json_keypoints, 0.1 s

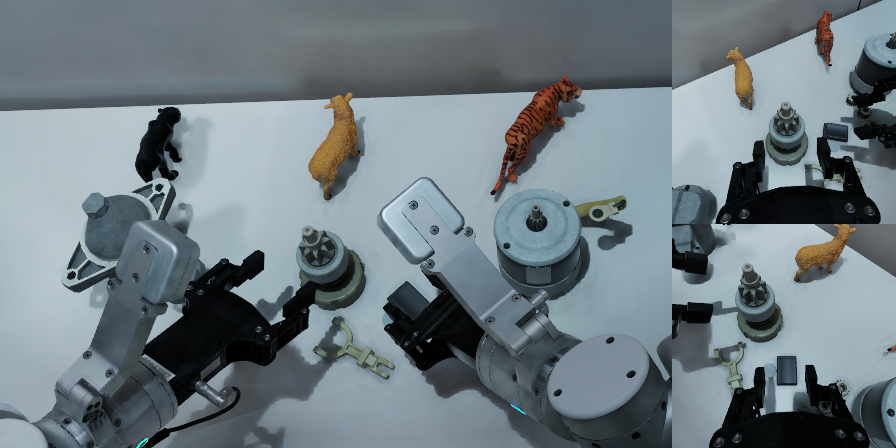R 567 -94 66, 53 59 -61, 75 -67 0, 37. L 562 19 102, 77 -43 -47, -48 -88 1, 48. Camera 299 -208 735, 43 25 -87, 11 -97 -22
{"right": {"points": [504.2, -164.4, 139.4, 546.1, -74.9, 65.5, 588.8, -113.0, 65.7]}, "left": {"points": [469.5, 70.7, 158.0, 545.8, -10.6, 102.0, 578.7, 48.9, 101.6]}}

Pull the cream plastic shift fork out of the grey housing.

{"right": {"points": [504.3, -164.4, 139.4, 545.8, -74.6, 65.5, 589.1, -113.2, 65.7]}, "left": {"points": [462.8, 74.5, 158.5, 538.6, -7.3, 102.2, 572.0, 53.4, 101.7]}}
